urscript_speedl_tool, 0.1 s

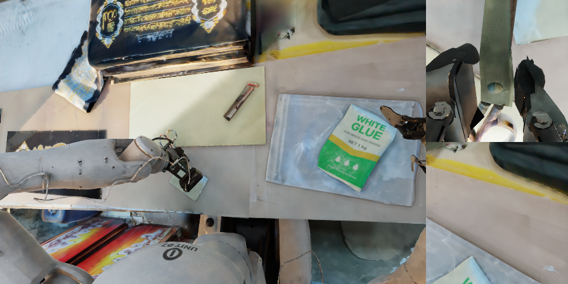R 248 581 148, -35 27 90, 93 -2 36, 120. L -361 759 14, -1 100 -1, -70 -1 -72, 23. Camera 818, -30 95 9, 95 30 0

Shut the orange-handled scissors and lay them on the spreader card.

speedl(in_tool([0.000, 0.000, 0.000, 0.00, 0.00, 0.00]), a=5) # right
rq_move(0) # right
speedl(in_tool([0.080, 0.026, 0.000, 0.05, -0.02, -0.17]), a=5) # left
rq_move(255) # left
